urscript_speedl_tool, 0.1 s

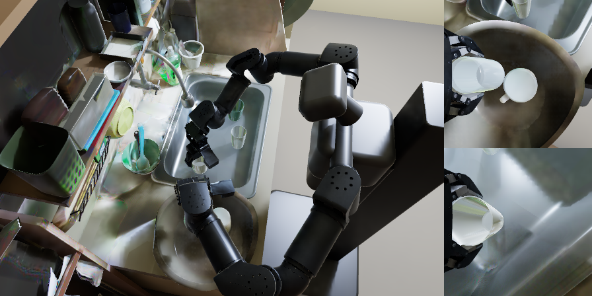R -99 1262 708, 0 100 0, -83 -1 -56, 83. L -92 1082 395, -4 100 -3, 25 -2 -97, 69. Camera 1336, 0 85 52, 100 0 0

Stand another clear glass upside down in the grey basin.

speedl(in_tool([-0.003, 0.001, -0.048, 0.00, 0.00, 0.00]), a=5) # right
rq_move(96) # right
speedl(in_tool([0.001, -0.001, 0.053, 0.00, 0.00, 0.00]), a=5) # left
rq_move(130) # left
